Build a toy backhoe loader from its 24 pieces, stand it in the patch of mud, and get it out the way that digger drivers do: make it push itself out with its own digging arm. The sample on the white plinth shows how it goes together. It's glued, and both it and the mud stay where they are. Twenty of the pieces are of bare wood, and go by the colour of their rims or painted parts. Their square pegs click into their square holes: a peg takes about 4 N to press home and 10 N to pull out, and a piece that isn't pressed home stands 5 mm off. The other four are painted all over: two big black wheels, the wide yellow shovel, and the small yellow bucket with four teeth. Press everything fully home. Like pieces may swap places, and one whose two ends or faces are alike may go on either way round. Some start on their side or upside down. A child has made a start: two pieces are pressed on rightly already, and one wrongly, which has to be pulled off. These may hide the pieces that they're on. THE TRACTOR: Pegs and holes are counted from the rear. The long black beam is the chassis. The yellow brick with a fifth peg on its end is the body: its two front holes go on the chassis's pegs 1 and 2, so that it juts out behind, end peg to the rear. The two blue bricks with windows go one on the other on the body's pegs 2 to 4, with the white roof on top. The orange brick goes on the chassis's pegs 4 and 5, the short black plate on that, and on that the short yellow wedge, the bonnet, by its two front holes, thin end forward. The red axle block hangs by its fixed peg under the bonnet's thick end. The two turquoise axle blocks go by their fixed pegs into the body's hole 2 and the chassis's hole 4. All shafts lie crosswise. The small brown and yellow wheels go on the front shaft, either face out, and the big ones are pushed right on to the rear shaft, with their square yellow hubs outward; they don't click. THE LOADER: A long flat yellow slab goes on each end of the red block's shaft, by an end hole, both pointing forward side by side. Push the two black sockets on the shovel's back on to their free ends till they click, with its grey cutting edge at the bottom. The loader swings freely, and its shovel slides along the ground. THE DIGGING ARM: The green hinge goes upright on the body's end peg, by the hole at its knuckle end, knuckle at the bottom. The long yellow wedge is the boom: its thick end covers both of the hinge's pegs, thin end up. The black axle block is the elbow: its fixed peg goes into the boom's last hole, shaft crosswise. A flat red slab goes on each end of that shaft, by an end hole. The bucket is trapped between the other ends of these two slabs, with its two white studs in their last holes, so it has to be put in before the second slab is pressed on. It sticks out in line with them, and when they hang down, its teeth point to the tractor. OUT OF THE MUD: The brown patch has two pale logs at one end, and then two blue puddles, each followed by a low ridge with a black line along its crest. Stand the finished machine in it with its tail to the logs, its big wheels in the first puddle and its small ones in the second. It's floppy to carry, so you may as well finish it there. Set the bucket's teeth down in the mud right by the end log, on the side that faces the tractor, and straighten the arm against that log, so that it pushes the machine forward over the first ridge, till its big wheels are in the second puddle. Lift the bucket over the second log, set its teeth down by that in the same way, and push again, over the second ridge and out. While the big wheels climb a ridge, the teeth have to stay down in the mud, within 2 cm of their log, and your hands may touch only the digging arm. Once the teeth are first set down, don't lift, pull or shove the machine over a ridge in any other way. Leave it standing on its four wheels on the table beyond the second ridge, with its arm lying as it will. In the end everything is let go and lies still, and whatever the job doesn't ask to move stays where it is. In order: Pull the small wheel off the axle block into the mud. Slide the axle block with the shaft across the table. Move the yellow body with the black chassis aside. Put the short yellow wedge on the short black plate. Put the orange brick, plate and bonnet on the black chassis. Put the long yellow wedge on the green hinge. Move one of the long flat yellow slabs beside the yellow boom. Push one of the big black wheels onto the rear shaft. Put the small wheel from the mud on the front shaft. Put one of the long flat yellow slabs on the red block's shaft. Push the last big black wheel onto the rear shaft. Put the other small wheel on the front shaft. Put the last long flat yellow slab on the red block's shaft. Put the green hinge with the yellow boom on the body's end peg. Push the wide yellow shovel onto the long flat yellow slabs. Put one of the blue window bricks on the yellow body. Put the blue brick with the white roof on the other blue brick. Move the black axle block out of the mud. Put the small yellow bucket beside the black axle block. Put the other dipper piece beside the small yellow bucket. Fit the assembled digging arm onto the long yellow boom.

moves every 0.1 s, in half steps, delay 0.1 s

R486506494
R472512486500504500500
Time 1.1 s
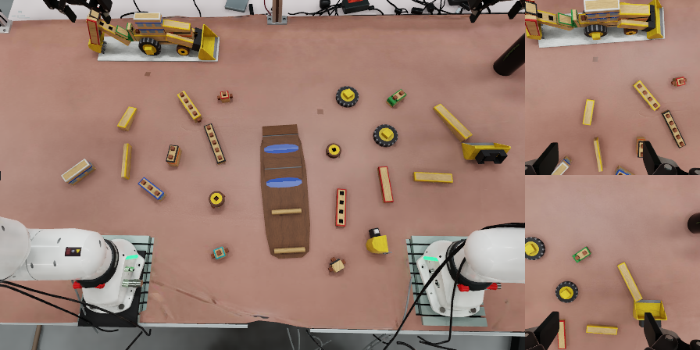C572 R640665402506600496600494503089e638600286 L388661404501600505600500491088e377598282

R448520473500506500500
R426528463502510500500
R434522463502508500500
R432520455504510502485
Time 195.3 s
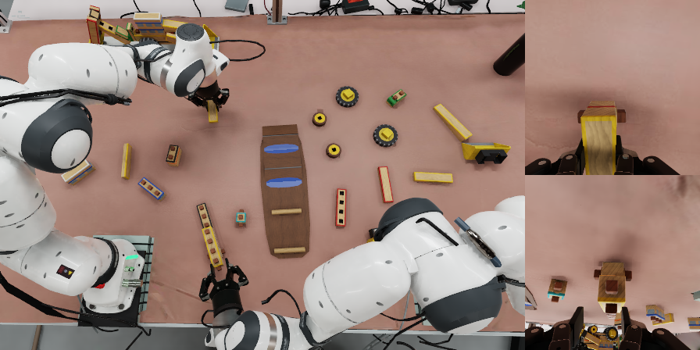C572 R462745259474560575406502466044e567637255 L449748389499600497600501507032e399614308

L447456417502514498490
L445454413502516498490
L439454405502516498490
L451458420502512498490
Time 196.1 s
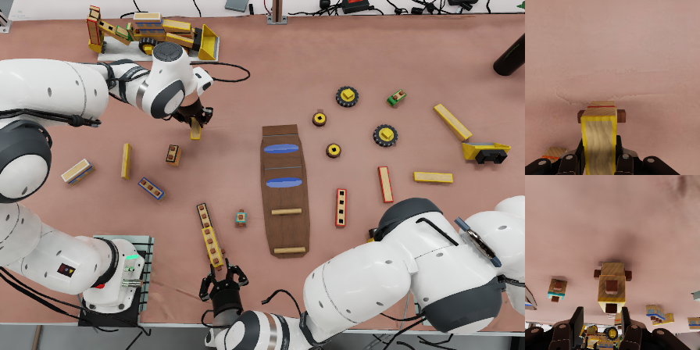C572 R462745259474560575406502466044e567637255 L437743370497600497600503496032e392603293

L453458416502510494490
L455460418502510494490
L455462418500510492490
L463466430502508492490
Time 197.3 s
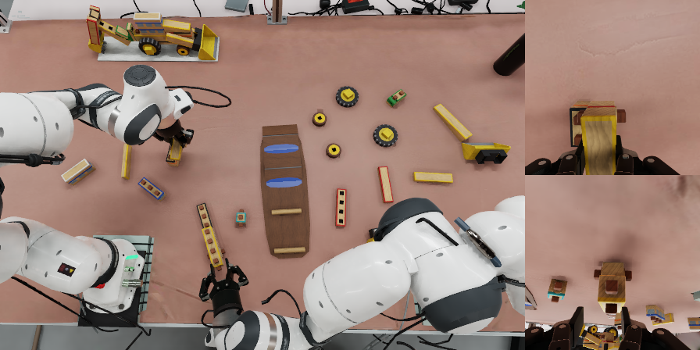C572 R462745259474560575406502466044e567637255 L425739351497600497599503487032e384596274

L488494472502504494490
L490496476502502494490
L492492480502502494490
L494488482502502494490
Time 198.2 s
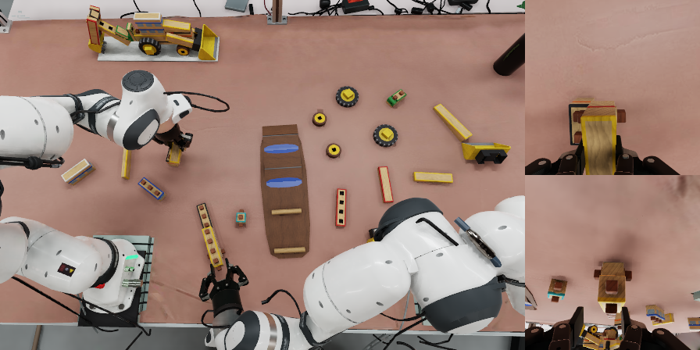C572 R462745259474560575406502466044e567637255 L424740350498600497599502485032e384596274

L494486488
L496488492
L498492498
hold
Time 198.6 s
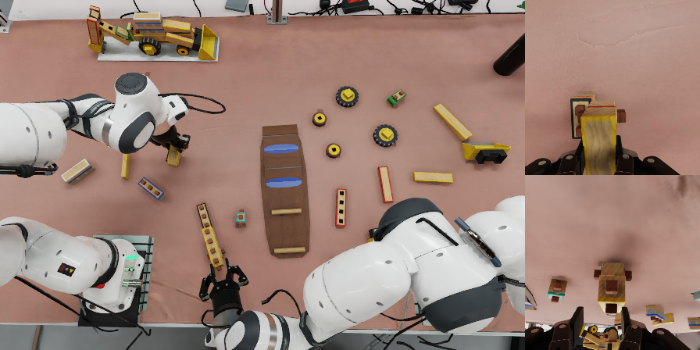C572 R462745259474560575406502466044e567637255 L423738348500600498599500485032e382596270

L504502502
L504506502
L504506502
L500508508
L494512516
L482518534
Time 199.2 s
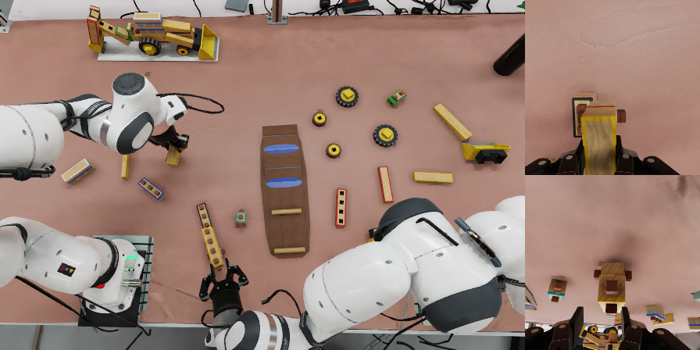C572 R462745259474560575406502466044e567637255 L423738347500600499599500485032e381595268

L472526550
L478526546
L478536548
L482542546
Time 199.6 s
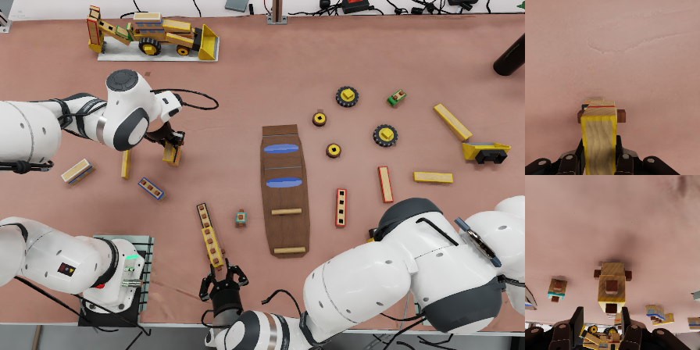C572 R462745259474560575406502466044e567637255 L419739351501600499599499485032e381596271

L484544546
L488538538
L492538530
L496536524
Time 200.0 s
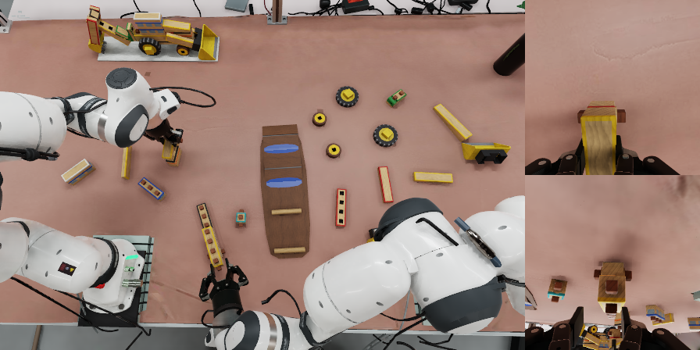C572 R462745259474560575406502466044e567637255 L417742355501600499599499486032e383597276

L496536520
L496530518
L496528518
L494532514
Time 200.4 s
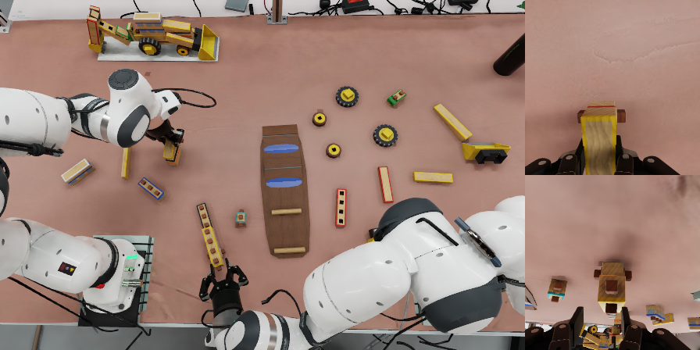C572 R462745259474560575406502466044e567637255 L417745355501600499599498486032e384597278

L494536514
L494538512496502504490
L494538508496502504490
L494538506496502504490
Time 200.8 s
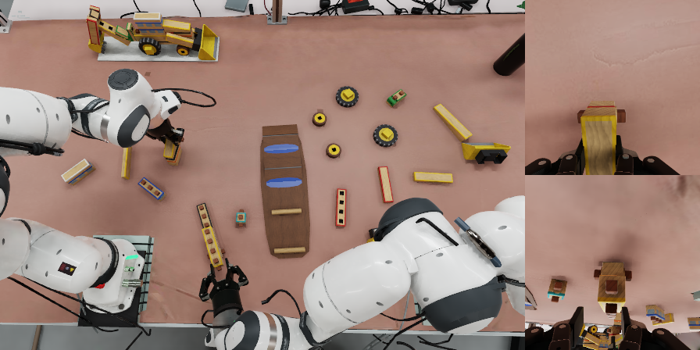C572 R462745259474560575406502466044e567637255 L417745356502600500599498486032e384597279

L494538502494502506490
L492540500494502506490
L492540498494502506490
L492540498494502506490
L492540498494502506490
L492540498494502506490
L492540498494502506490
L492540498494502506490
L492540498494502506490
L492540498494502506490
L492540498494502506490
L492540498494502506490
R500502500500500500512 L494534498496502504490
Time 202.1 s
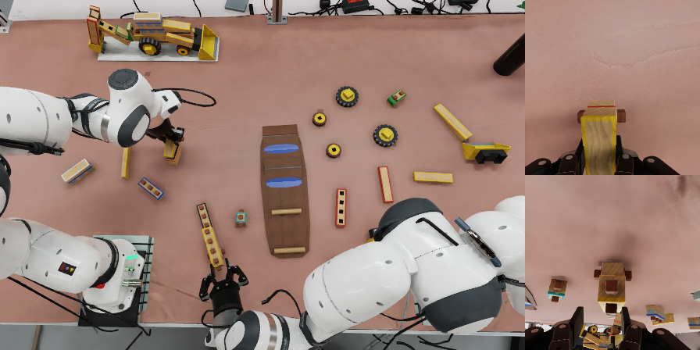C572 R462745259474560575406502466044e567637255 L417745357502600500599498486032e384597279

R500502500500500500512 L496526498
R500502500500500500511 L498508498498500502490
L500490500
R502498494 L500474500500500500490
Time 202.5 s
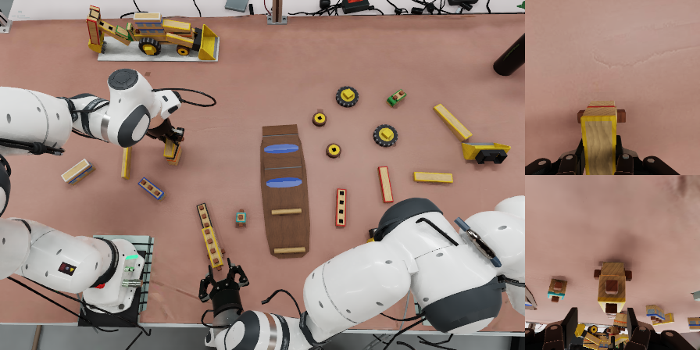C572 R462745259474560575406502466056e567637255 L417745357502600500599498486032e384597279

R502494488 L502456500
R508484476 L500450498
R512474468 L500450496
R512474472 L500462496
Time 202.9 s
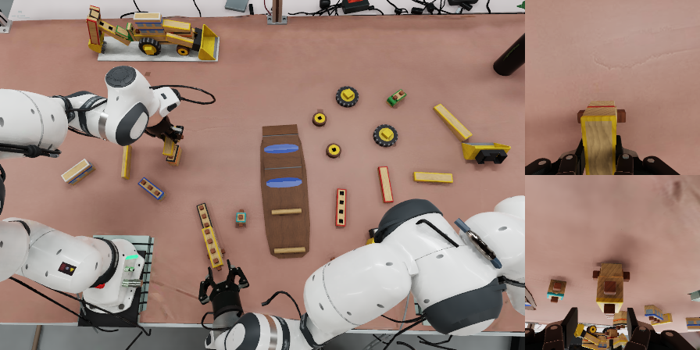C572 R462745258473560575406502466056e567637254 L417742357502600501599498486032e383597277

R516468476 L500474496
R518466480 L500484496
R518466484 L498490494
R518468486 L498490496
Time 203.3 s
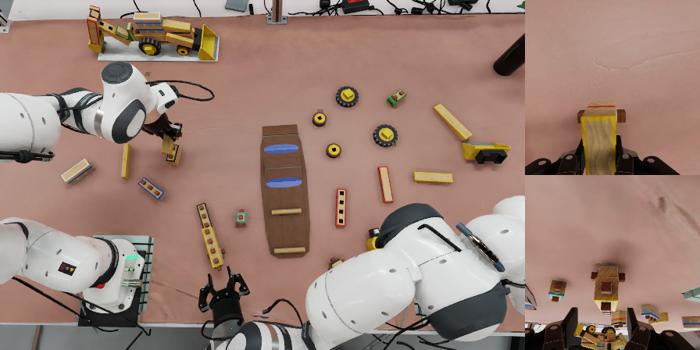C572 R462743253473561575406501465056e568637252 L418738358503600502599498486032e381596273

R518474492 L500490496
R518476492 L500490496
R518476492 L500490496
R518474494 L500490496
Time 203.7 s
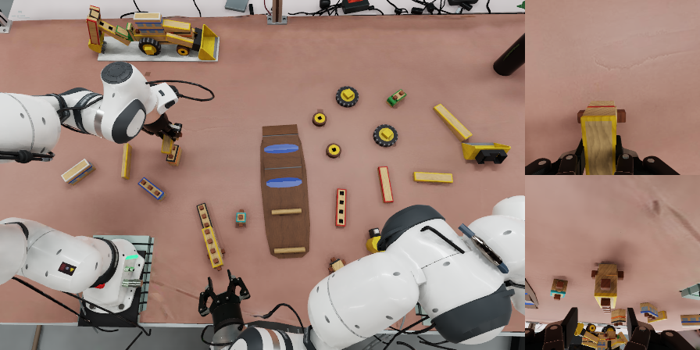C572 R463741251473561575406501465056e568636251 L417738357503600502599498486032e381596273

R518474494 L500490496
R518474494 L500490498
R518478498 L500492500
R516480500
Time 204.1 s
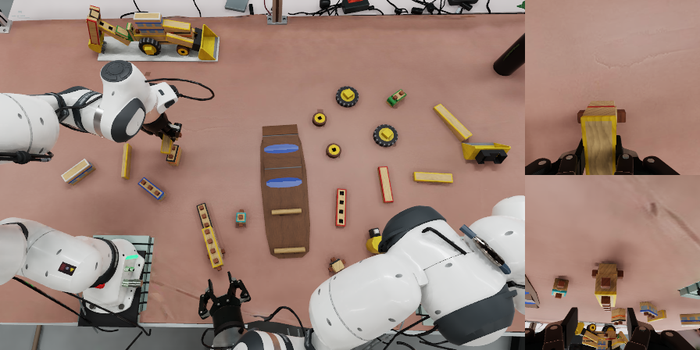C572 R463740249473561575406501466056e569636251 L417737357502600500599498486032e381596272

R516482502
R516482504
R516482504
R516482504
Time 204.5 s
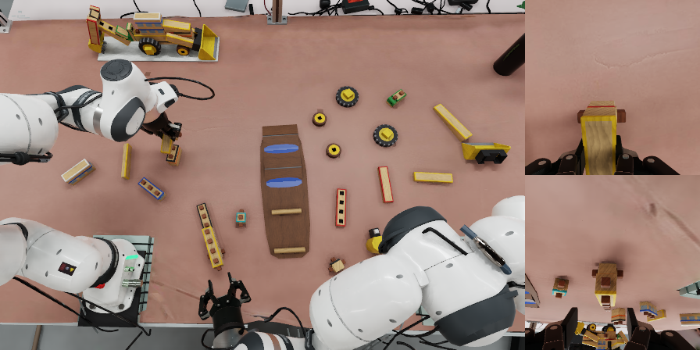C572 R463740249473561575406501466056e569635251 L418736357502600500599498486032e381596272

R514484502
R512490502
R510496504
R506502504
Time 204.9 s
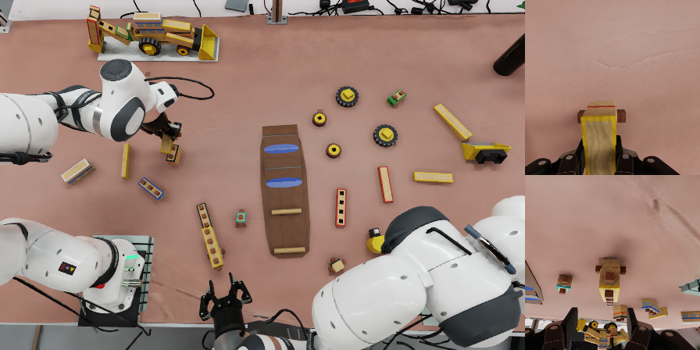C572 R465737249474560575406502466056e570634251 L417736357502600500599498486032e381596272

R502504504
R500504504
R498504502
R496502498
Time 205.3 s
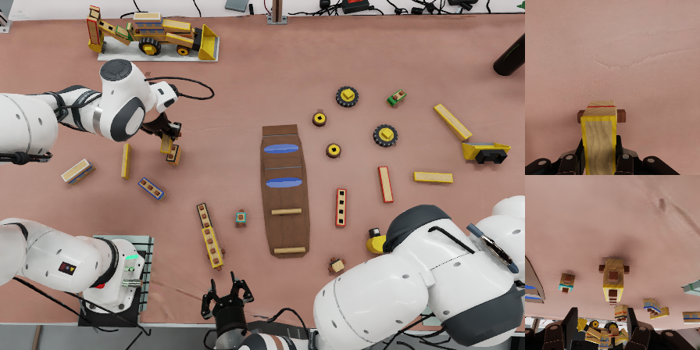C572 R466738249474560576406502466056e570633251 L417736357502600500599498486032e381596272

R496502496
R496502496
R496502498
R496502498
